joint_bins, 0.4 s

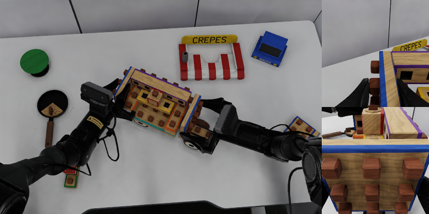R joints 0 111 -35 -67 -66 18, 344 -116 123, 46 85 -25, 88 -48 -1, 95. L joints -30 107 -47 -2 -43 2, 433 64 156, 85 -46 -25, -48 -88 0, 27. Camera 24 -13 940, 40 -2 -92, -6 -100 0

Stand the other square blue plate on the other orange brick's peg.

130 129 127 130 129 128 139 128 128 128 128 128 128 0
